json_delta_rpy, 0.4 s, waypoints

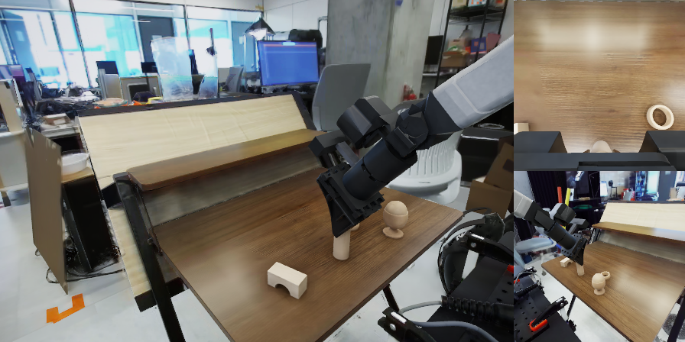R 514 28 62, 63 3 -78, 6 -100 1, 26. Camera 221 419 363, 77 -53 -36, -58 -82 -4

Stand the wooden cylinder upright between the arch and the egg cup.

{"arm": {"position": {"x": 2.9, "y": 2.9, "z": 1.4}, "rotation": {"roll": 0.5, "pitch": -0.5, "yaw": 0.5}, "grip": 0.20}}
